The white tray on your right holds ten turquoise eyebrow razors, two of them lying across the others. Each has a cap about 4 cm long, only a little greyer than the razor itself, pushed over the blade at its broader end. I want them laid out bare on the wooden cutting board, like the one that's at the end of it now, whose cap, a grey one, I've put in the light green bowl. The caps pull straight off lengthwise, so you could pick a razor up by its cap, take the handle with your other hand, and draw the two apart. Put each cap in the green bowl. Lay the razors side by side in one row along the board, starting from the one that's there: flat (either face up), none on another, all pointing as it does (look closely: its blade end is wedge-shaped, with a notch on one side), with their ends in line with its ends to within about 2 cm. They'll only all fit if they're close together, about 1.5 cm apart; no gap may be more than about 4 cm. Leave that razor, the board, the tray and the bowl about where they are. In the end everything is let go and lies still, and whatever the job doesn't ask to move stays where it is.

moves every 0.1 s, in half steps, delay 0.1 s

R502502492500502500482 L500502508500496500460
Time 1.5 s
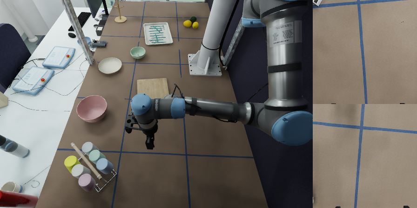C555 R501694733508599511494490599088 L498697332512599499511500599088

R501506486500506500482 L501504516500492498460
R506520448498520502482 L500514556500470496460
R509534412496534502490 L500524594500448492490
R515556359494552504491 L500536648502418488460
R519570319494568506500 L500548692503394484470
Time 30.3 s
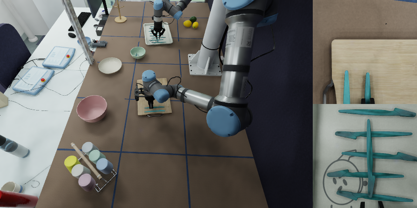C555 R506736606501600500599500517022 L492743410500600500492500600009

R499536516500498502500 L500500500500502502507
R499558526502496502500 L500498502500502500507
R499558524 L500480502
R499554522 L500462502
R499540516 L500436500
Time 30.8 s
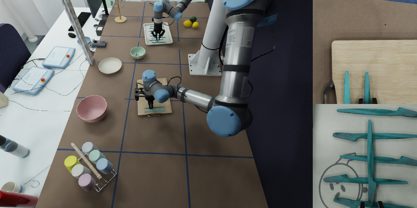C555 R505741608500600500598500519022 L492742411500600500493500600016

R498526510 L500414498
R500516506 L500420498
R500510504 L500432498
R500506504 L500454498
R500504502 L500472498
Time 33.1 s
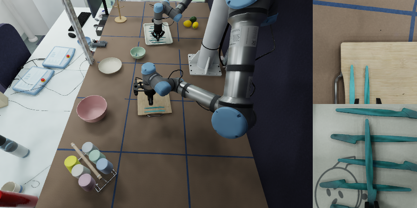C555 R505743609500600500598500520009 L492729410500600500492500600027

R499388482500474500490 L504418546502480496500
R498416456500442500490 L508422600504458492500
R495444434500416500490 L512434648503440486500
R495468412500388500490 L516456694505424482500
R494484398502370500490 L521474727507412478500
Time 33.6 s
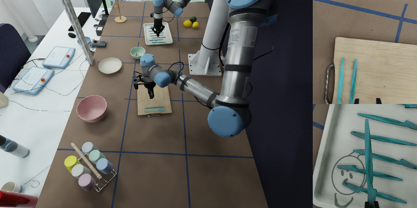C555 R505729605500600500591500540009 L492720421503600501478500597027

R496494388502360500490 L524486747511404478500
R495498384502354500490 L524492757513400477500
R495502382502352500490 L526496761517396477500
R495502382502350500490 L524496765519396479500
R495502380502348500490 L524496767521396481500
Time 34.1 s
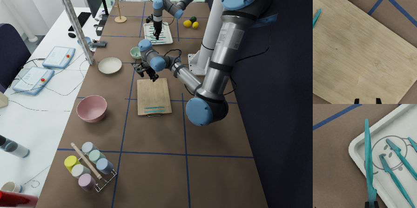C555 R504727589500600500541500591009 L495718457511599511434499575027

R495502380502348500490 L524496767523396483500
R495502380502348500490 L524498765523398485500
R495502380502348500490 L522498761526398489500
R495502380502348500490 L519498731522410491500
R495502380502348500490 L518496701520422495500
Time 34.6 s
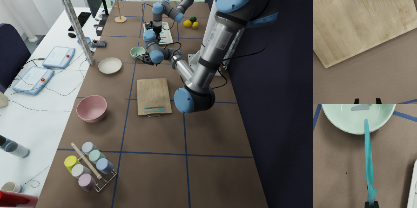C555 R503727571499600500464500593009 L499717497508596528405499530027

R495502380502350500490 L512496644516444495500
R495502380502350498490 L508496598510462498500
R496502390502362498490 L504498556506478498500
R496502398502372498490 L503500530504488500500
R497502422500404500490 L503500514502494500500
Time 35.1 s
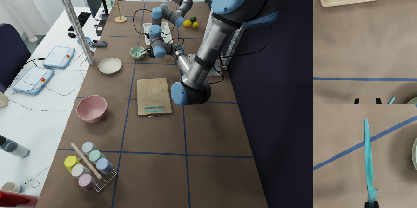C555 R502727554500600500409500541009 L500717518501593536400500502027

R498502442500430500490 L500500506
R501502464500458500490
R501502478500476500490
R502502488500488500490
R502502492500494500490
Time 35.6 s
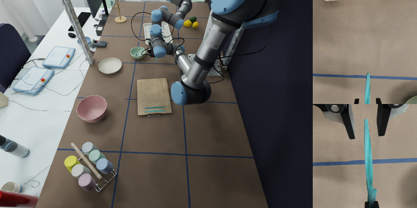C555 R502727546500600500400500506009 L501717519500593537400500500027

R502502496
R502502496
hold
hold
hold
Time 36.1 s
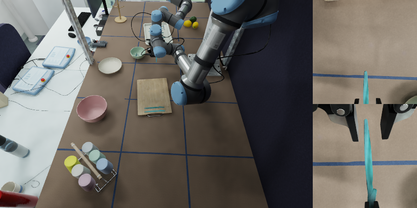C555 R502727545500600500400500504009 L501717519500593537400500500027

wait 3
L500504502
L500508504
L502522512
L503538520
L505550526
L505560530
L505552526
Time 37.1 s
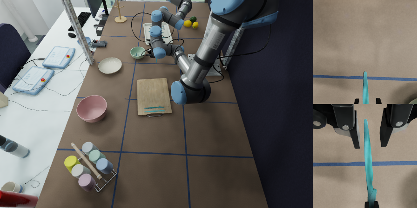C555 R502727545500600500400500504009 L501721521500593537400500500027

L503540522
L503526514
L502516510
L502508506
L502504504
